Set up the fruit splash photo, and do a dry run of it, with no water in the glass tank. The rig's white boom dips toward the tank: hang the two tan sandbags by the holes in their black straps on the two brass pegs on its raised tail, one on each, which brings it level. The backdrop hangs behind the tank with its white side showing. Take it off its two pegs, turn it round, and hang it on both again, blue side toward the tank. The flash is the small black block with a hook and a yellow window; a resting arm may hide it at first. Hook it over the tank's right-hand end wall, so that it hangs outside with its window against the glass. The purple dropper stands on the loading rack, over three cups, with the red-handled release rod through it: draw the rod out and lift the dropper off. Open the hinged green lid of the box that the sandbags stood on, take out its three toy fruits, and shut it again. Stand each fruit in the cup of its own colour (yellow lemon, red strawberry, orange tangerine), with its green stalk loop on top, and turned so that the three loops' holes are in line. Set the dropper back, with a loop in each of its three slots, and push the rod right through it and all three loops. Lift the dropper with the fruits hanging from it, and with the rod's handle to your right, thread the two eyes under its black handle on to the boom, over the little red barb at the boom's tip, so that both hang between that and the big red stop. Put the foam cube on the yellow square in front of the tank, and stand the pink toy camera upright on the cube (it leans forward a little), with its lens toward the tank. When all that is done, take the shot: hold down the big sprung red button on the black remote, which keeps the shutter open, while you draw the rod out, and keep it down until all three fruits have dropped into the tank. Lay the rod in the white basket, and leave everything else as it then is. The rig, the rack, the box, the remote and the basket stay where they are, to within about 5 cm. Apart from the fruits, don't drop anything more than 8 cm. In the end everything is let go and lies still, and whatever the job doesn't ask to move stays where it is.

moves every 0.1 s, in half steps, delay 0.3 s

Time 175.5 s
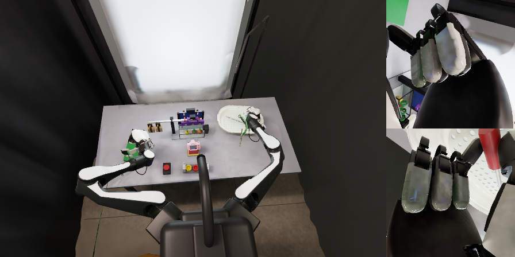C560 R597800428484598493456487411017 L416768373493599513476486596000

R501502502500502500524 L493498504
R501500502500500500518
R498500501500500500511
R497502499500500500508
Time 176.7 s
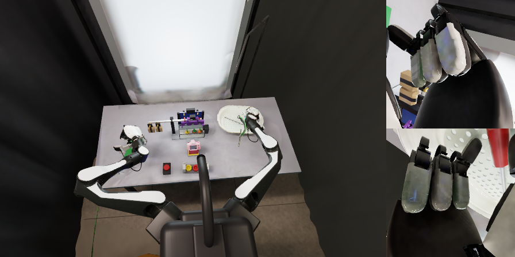C560 R596801429483598494456487411032 L406765377487598516473481594000

R529442483501502502515
R547438466501504502514
R555444460500504500519
R556450462500504500516
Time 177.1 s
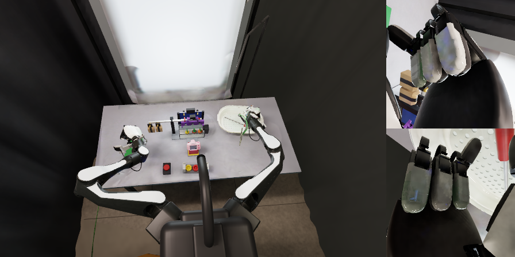C560 R598796428484598493457487411034 L406765377487598516473481594000

R539466471500502500515
R524478481501502502511
R509490492501500502508
R498496497501498502506
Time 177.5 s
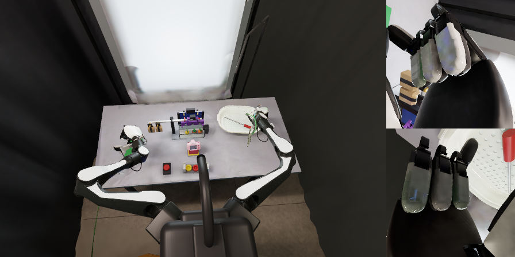C560 R607787421484599493455487411048 L406765377487598516473481594000

R496500498500498500505
R497500499500500500505
R498500501500500500505
hold
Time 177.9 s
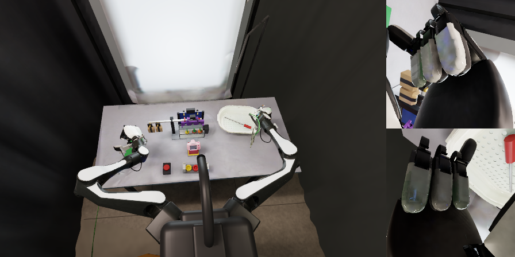C560 R609785419484598494455487411053 L406765377487598516473481594000

L500500500500500500540
L500500500500500500540
L500500500500500500540
L500500500500500500536
L500500500500500500526
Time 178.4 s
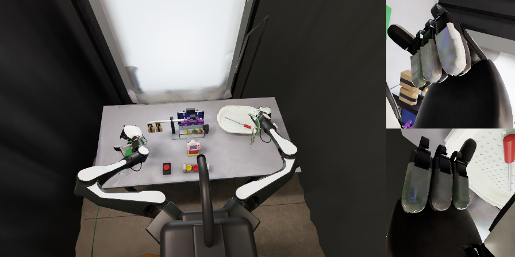C560 R609785419484598494456487411054 L406765377487598516473481594012

L500500500500500500517
L500500500500500500511
L500500500500500500508
L500500500500500500506
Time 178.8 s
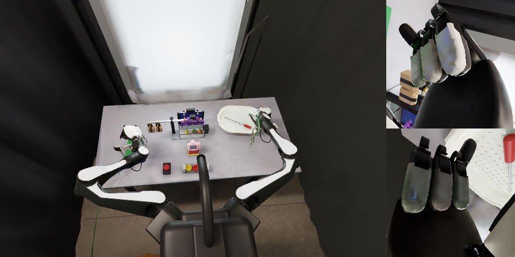C560 R609785419484598494456487411054 L406765377487598516473481594045

L500500500500500500505
L500500500500500500505
L500500500500500500505
L500500500500500500505
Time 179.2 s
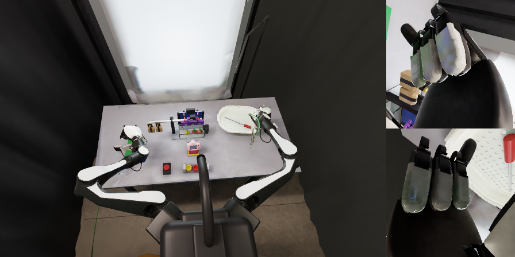C560 R609785419484598494456487411054 L406765377487598516473481594049

L500500500500500500505
hold
hold
hold
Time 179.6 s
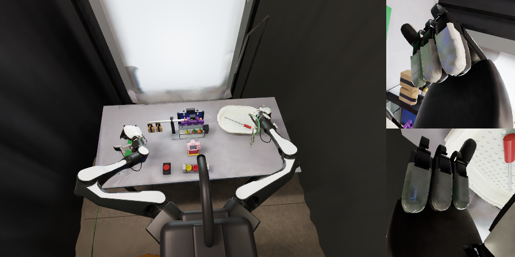C560 R609785419484598494456487411054 L406765377487598516473481594050

hold
hold
hold
hold
